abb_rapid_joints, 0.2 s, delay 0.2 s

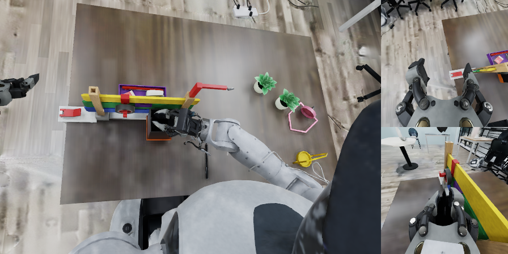R joints 115 64 -143 -101 -65 -23 8, 345 128 178, 26 96 -14, 97 -25 6, 21. L joints 148 -20 -146 -108 11 -10 -24, 435 489 269, 81 -16 -56, -19 -98 0, 86. Camera 141 208 875, 24 -26 -94, -6 -96 26
T_ROB_R: MoveAbsJ [115.1,63.6,-143.2,-100.6,-65.4,-23.2,7.8], vmax, fine, tool0;
T_ROB_R: g_MoveTo 21.5;
T_ROB_L: MoveAbsJ [148.3,-19.6,-145.5,-108.0,11.5,-9.9,-23.6], vmax, fine, tool0;
T_ROB_L: g_MoveTo 85.7;

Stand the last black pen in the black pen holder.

T_ROB_R: MoveAbsJ [114.4,61.7,-142.6,-102.1,-64.9,-23.4,7.4], vmax, fine, tool0;
T_ROB_R: g_MoveTo 23.4;
T_ROB_L: g_MoveTo 85.6;
